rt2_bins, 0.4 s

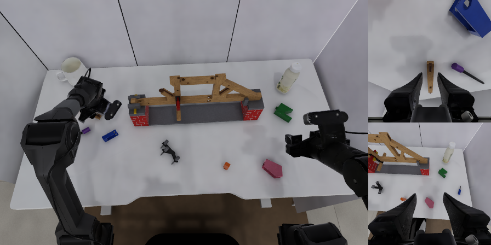R 237 -272 258, 62 10 -78, 13 -99 -1, 60. L 432 392 43, 14 32 -94, -92 40 0, 34. Camera -5 23 834, 44 2 -90, 1 -100 -2

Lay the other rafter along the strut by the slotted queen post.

0 128 128 128 128 128 128 101 129 129 120 128 128 128 167
